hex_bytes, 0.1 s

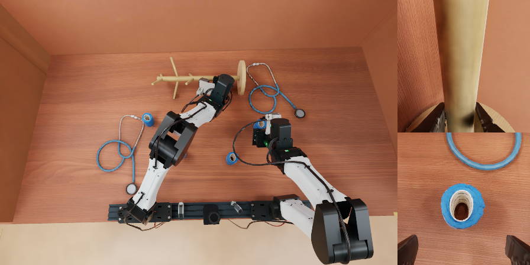R 254 830 283, -1 78 63, 100 0 3, 75. L 95 828 528, 19 48 86, -1 -87 49, 22. Camera 905, -2 95 32, 100 2 0

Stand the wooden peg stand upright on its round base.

80080080080080080035A7EA8A97A67E97FB80EFFF
